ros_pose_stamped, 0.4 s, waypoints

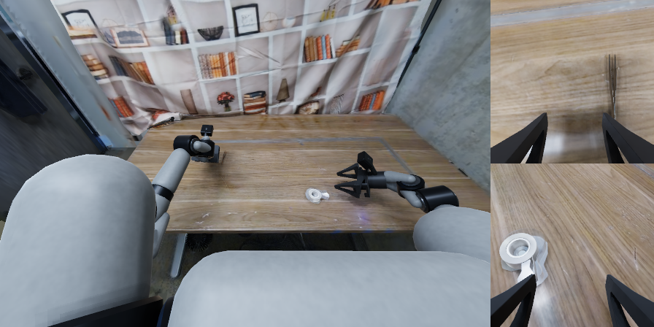R 467 -284 61, 40 76 -52, 89 -45 4, 62. L 612 211 49, 64 -4 -77, -9 -100 -2, 50. Base. Camera 65 58 560, 70 1 -71, 0 -100 0
right_pose: {position: {x: 0.4669, y: -0.2842, z: 0.0607}, orientation: {x: -0.736, y: -0.464, z: -0.428, w: 0.244}}
right_gripper: {position: 0.0621}
left_pose: {position: {x: 0.6117, y: 0.2112, z: 0.0485}, orientation: {x: 0.940, y: -0.044, z: 0.339, w: 0.007}}
left_gripper: {position: 0.0497}
base: {forward: 0.0000, left: 0.0000, turn_left: 0.000}

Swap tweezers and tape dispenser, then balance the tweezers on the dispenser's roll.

right_pose: {position: {x: 0.4473, y: -0.2838, z: 0.0579}, orientation: {x: -0.716, y: -0.511, z: -0.395, w: 0.267}}
right_gripper: {position: 0.0618}
left_pose: {position: {x: 0.6135, y: 0.2098, z: 0.0489}, orientation: {x: 0.952, y: -0.046, z: 0.301, w: 0.002}}
left_gripper: {position: 0.0430}
base: {forward: 0.0000, left: 0.0000, turn_left: 0.001}
